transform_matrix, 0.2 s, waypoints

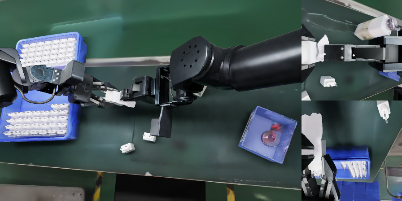R 331 -2 182, 2 86 -50, 0 50 86, 9. L 330 47 175, -1 -66 -75, -100 0 1, 36. Camera 160 -194 715, 28 20 -94, 5 -98 -19
right matrix: -1.000 -0.003 0.016 0.331 0.012 0.504 0.864 -0.002 -0.011 0.864 -0.504 0.182; gripper: 0.009
left matrix: 0.008 -1.000 -0.009 0.330 -0.751 0.000 -0.661 0.047 0.661 0.012 -0.751 0.175; gripper: 0.036

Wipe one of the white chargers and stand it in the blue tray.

right matrix: -1.000 0.002 -0.003 0.310 -0.002 0.500 0.866 -0.002 0.004 0.866 -0.500 0.183; gripper: 0.000
left matrix: 0.002 -1.000 0.005 0.334 -0.748 -0.004 -0.664 0.046 0.664 -0.002 -0.748 0.176; gripper: 0.000
